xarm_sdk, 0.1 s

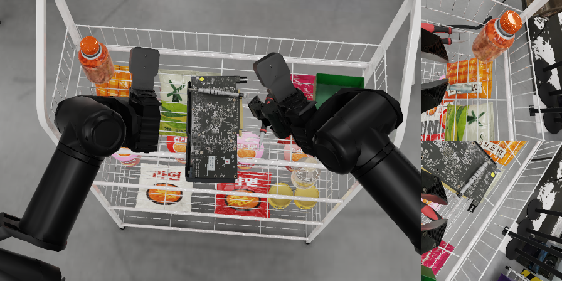R 612 -59 100, 58 25 -77, 56 -81 15, 23. L 589 227 72, 52 30 -80, 11 -95 -28, 24. Camera 138 14 1090, 35 3 -94, 8 -100 0
right.set_servo_cartesian([612.2, -58.7, 100.0, 168.7, -38.1, 41.5])
right.set_gripper_position(206)
left.set_servo_cartesian([589.2, 227.0, 72.3, -160.4, -32.1, -4.1])
left.set_gripper_position(219)

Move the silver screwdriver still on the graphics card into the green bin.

right.set_servo_cartesian([611.8, -32.3, 104.7, 166.1, -38.1, 52.0])
right.set_gripper_position(207)
left.set_servo_cartesian([596.4, 219.1, 70.8, -164.0, -32.8, -3.6])
left.set_gripper_position(238)
